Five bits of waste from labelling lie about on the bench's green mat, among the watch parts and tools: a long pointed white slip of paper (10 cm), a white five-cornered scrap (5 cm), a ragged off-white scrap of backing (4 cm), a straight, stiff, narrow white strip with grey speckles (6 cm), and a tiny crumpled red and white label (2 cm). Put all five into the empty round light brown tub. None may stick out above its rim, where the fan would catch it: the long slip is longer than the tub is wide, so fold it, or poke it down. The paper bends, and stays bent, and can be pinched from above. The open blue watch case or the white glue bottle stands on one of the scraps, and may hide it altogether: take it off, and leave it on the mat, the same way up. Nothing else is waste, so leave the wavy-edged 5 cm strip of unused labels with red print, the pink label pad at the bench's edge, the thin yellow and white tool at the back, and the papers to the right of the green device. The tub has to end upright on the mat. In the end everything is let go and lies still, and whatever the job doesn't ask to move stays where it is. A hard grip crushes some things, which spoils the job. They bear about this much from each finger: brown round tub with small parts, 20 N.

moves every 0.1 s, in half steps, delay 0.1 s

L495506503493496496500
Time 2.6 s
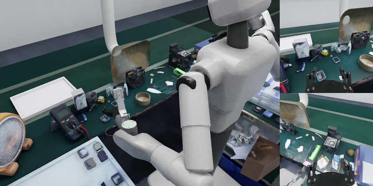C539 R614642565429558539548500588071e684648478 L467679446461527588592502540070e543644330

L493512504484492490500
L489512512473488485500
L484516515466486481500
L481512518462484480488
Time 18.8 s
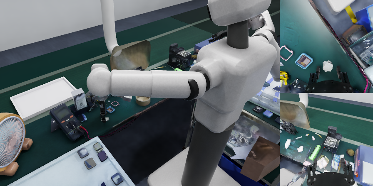C539 R614642565429558539548500588071e684648478 L454708452499600501507501400051e473599388

L500516498e500518500
L500512498
L499512498
L500512502
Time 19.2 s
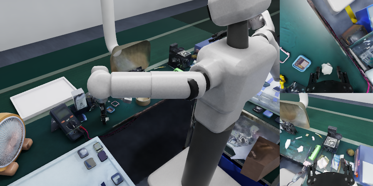C539 R614642565429558539548500588071e684648478 L454710452499600501507501400052e473601388

L500500500
L500500500
hold
hold
L502500500500500500460
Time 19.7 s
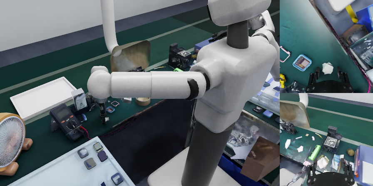C539 R614642565429558539548500588071e684648478 L453710452499600501507501400053e473601388

L502500500500500500460
L502502500500500500460
L502500500500500500471
L500500500500500500471
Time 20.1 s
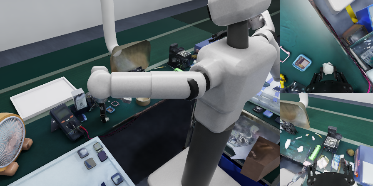C539 R614642565429558539548500588071e684648478 L453711452499600501507501400031e473601388

L500500500500500500471
L500476500
L500452500
L497462503
L497484503
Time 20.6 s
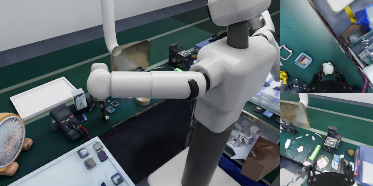C539 R614642565429558539548500588071e684648478 L453705452499600501507501400031e473600386

hold
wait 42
L514496512500498500490
L530492522500494500490
L555484543500490500490
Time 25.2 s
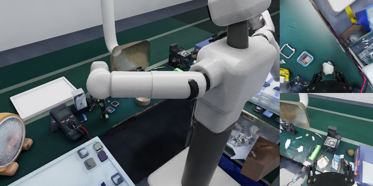C539 R614642565429558539548500588071e684648478 L456704453499600501510501400031e473599387

L573480555500488500490
L590478568500486498490
L599478572500484498490
L603482575500486500490
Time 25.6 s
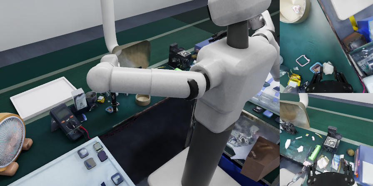C539 R614642565429558539548500588071e684648478 L471700466499600501522501403031e474598395

L603488573500486500490
L605494574500486498490
L605498576500486498490
L599502572500488500490
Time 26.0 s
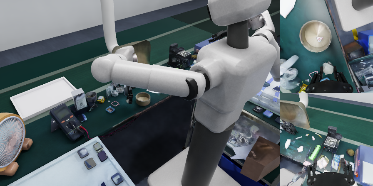C539 R614642565429558539548500588071e684648478 L492698480500600500534500406031e476599410

L594504569500488500490
L573520553500490498490
L554534540500492498490
L526542519498494500490
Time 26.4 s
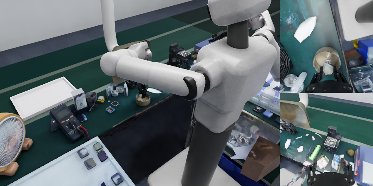C539 R614642565429558539548500588071e684648478 L506701491500600500541500409031e481603422

L513542507
L502526500500498500514
L500512498500498500512
L500502500500498500510
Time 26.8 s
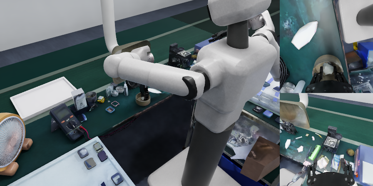C539 R614642565429558539548500588071e684648478 L508706492500600500542500409040e482607425

hold
hold
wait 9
R487512493497496495500 L500482500
R474524487497494489500 L498462500502498499500
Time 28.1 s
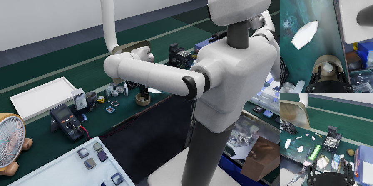C539 R614643564429559538547500588071e684647479 L508705492500600500543500410041e481606424

R452544476493488480490 L488446489503496495500
R436558467490484475490e526454535 L479442476504494491500
R421568460489480468486e523444555 L456452452507492487507
R420578455488478464491 L441464432510490484507
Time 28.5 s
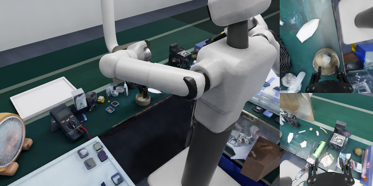C539 R602654559437572528539499592059e687641486 L504695487506600504546500411043e478602413

R426564459491480469489 L426470416513486483510
R435550469494484476493 L423470411513484481507
R454548478494486474492 L421468410513482481510
R457544481496486476495 L422470408511482480506
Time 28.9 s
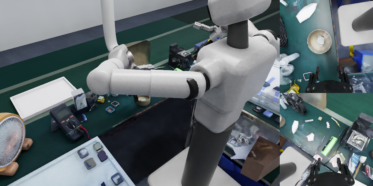C539 R588667550449585514527501596048e687628501 L489689470519597514555501416055e474601387

R465528491500490482495 L422470408513484481508
R468516496501492486500e472452553 L419472410515484481505
R471512499503492488500 L416472409515482481511
R469510500502492490500 L416472409517480482509
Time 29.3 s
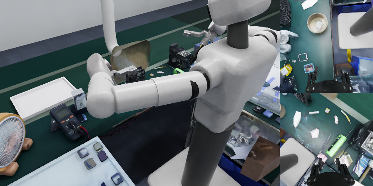C539 R582675546459591509521500598043e682617512 L474683453531592526563501422064e478602365

R466510496500494490500 L417470411517480482506
R466512496500494490500 L418470409516480484500
R458516496503490486494 L423474419514482485500
R449524489502488484494 L432478427514486487500
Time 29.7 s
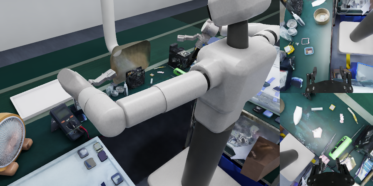C539 R577681543467594505516501599041e672612521 L459677436538583541572501431069e484603352

R441526487502486482493 L452486447509490490500
R439528489503486480500 L465494460506492493500
R425544477502482474492 L484498480
R413558468501478469493 L494500490
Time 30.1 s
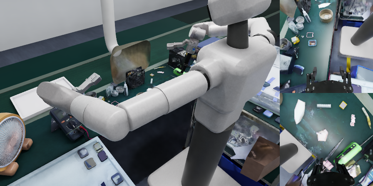C539 R566690538483598501507500600033e652606530 L451675428539579547576501435069e485603350

R417560469501478469495
R427560471500482473500e337484500
R456552485502490484500
R477542492501496496500
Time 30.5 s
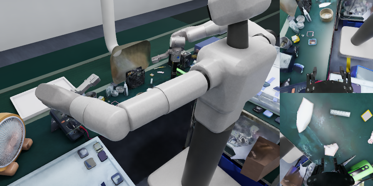C539 R553702533500600500495500600028e627603533 L451675428540579547576501435069e485603350

R496524499
R502512499e490492500
Re492488500
hold
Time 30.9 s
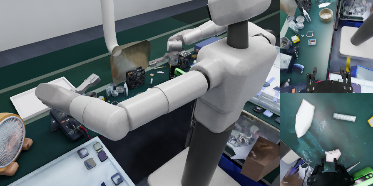C539 R553705533500600500496500600028e622603533 L451675428540579547576501435069e485603350

hold
hold
hold
hold
